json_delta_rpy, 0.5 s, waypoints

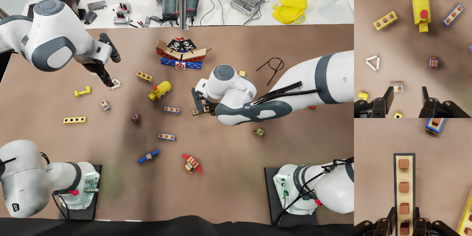R 350 -133 82, 2 1 -100, 97 25 2, 32. L 401 333 293, 0 0 -100, -83 -55 0, 49. Camera 10 0 946, 31 4 -95, 1 -100 -4

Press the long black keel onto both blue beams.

{"right": {"position": {"x": -34.3, "y": 138.0, "z": 14.5}, "rotation": {"roll": -0.8, "pitch": 1.7, "yaw": 47.9}, "grip": 0.00}, "left": {"position": {"x": 0.1, "y": 0.0, "z": 0.0}}}
